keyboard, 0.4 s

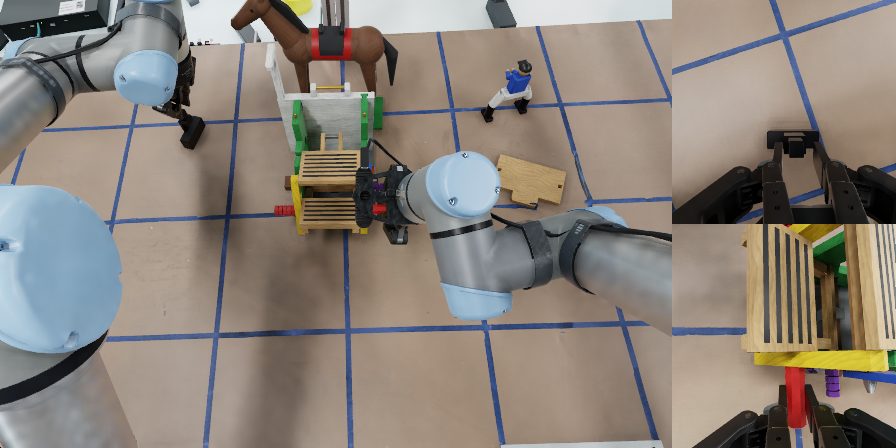R 51 709 341, -24 91 34, 2 -35 94, 18. L -352 690 571, -25 97 8, 28 0 96, 30. Camera 791, -5 91 40, 100 5 0

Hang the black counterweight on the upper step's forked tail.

R> x18 L> a1 f3
